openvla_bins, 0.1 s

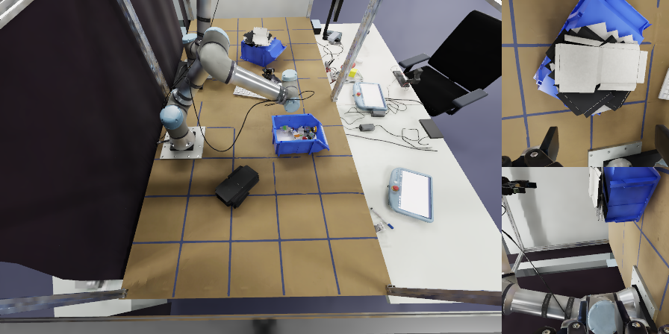R 85 -587 1239, -45 -75 48, -4 55 83, 28. L 62 -1209 1374, -8 71 70, 5 70 -71, 87. Camera 1018, -1 -49 -87

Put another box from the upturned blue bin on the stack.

131 109 141 129 131 136 82 128 128 128 128 128 128 253
